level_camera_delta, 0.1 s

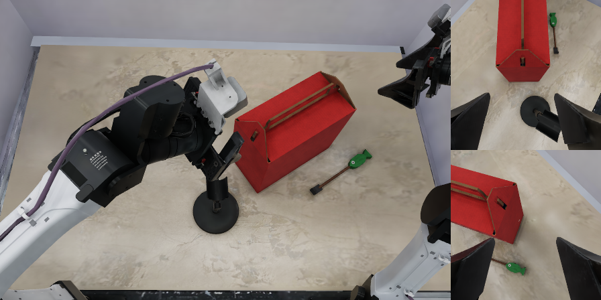R 368 581 438, -73 44 52, 60 4 80, 86. L 12 552 278, 74 48 48, 54 0 -84, 85. Camera 862, 3 91 41, 100 -3 0

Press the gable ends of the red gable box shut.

R504500502502501500500 L500500500500500500501
